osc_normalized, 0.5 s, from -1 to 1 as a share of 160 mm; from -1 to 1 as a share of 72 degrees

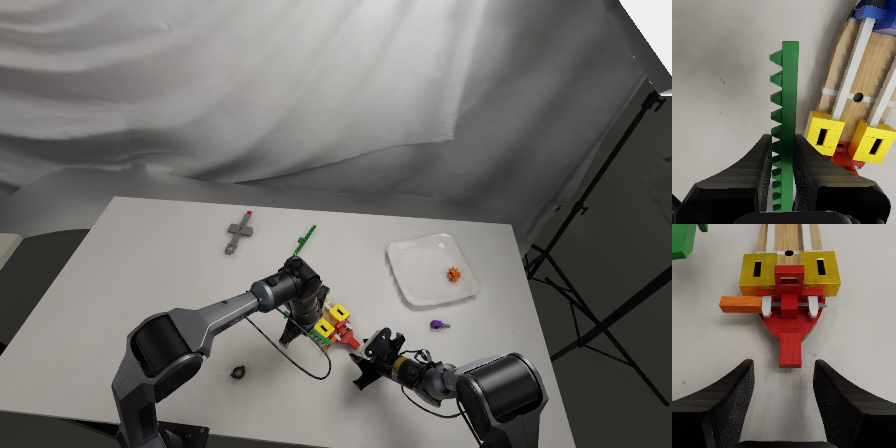R 257 -96 36, 48 61 -63, 78 -63 -1, 44. L 274 42 104, -1 0 -100, 88 -48 -1, 16. Camera -70 -37 919, 64 3 -77, 9 -100 3

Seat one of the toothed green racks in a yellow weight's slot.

[0.042, 0.046, -0.048, 0.000, 0.000, 0.000, 0.11, 0.000, 0.000, 0.000, 0.000, 0.000, 0.000, 1.00]
